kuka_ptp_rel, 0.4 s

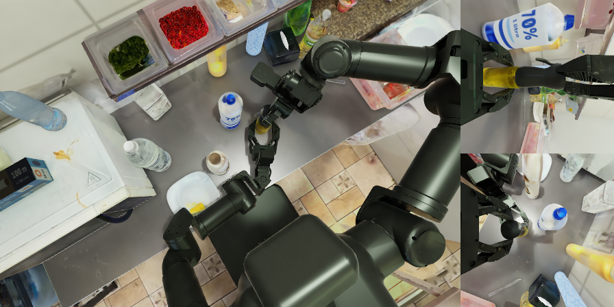R joints 67 -120 -68 -109 -145 62 -48, 401 -230 211, 15 8 -99, 43 -90 0, 52. L joints 141 172 83 -82 43 -11 49, 414 -235 83, 80 -58 -17, -59 -81 0, 60. Camera 238 29 1006, 14 -8 -99, -51 -86 0

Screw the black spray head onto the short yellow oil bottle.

R: PTP_REL {A1 -0.59, A2 3.13, A3 4.02, A4 -7.63, A5 -15.24, A6 -25.38, A7 -16.73}
R: GRIP(39.5)
L: PTP_REL {A1 0.00, A2 0.00, A3 -0.02, A4 -0.02, A5 -0.03, A6 -0.03, A7 0.06}
L: GRIP(55.2)
